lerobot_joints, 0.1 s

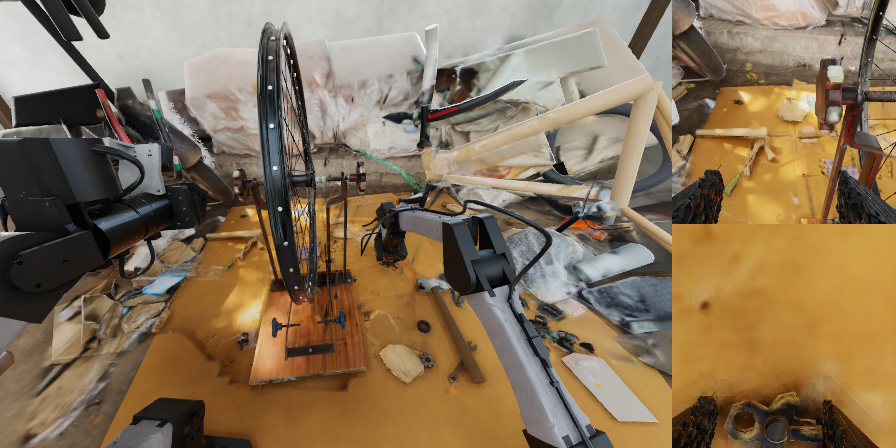R joints 20 145 126 -49 5 12, 543 -107 19, 35 4 -94, 11 -99 0, 52. L joints 1 41 63 -33 -8 -2, 262 317 401, 97 15 -19, 16 -99 0, 57. Camera -85 6 556, 85 9 -52, 8 -100 -4
{"right_j1.pos": 19.9, "right_j2.pos": 145.5, "right_j3.pos": 125.5, "right_j4.pos": -49.5, "right_j5.pos": 4.8, "right_j6.pos": 12.2, "right_grip.pos": 55, "left_j1.pos": 0.6, "left_j2.pos": 40.9, "left_j3.pos": 63.1, "left_j4.pos": -33.0, "left_j5.pos": -8.3, "left_j6.pos": -2.2, "left_grip.pos": 60}

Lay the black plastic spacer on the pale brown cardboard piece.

{"right_j1.pos": 19.8, "right_j2.pos": 145.5, "right_j3.pos": 125.6, "right_j4.pos": -49.5, "right_j5.pos": 4.8, "right_j6.pos": 12.3, "right_grip.pos": 48, "left_j1.pos": 0.6, "left_j2.pos": 40.9, "left_j3.pos": 63.1, "left_j4.pos": -33.0, "left_j5.pos": -8.3, "left_j6.pos": -2.2, "left_grip.pos": 60}
